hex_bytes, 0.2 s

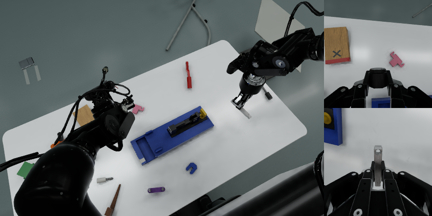R 308 758 390, 1 99 -13, 75 8 65, 14. L -163 708 337, -12 88 46, 87 -13 48, 32. Camera 847, 0 89 45, 100 0 0

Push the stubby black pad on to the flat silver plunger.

83274C79B88D8458FEFFF8698666D572C8A881AFFF
